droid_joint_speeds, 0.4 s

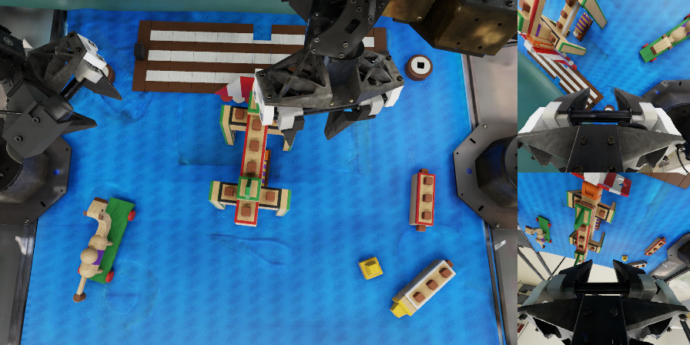R joints -9 8 -11 16 91 68, 5 -56 252, -27 8 -96, 21 -97 -14, 45. L joints 24 -40 49 -10 60 81, 65 248 172, 1 -40 -92, -60 73 -32, 50. Camera -138 9 678, 20 0 -98, 1 -100 0

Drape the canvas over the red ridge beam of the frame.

[-0.20, -0.46, 0.62, 0.06, -0.27, -0.94, 0.26, 0.61, 0.35, -0.04, -0.18, -0.09, 0.02, 0.19]
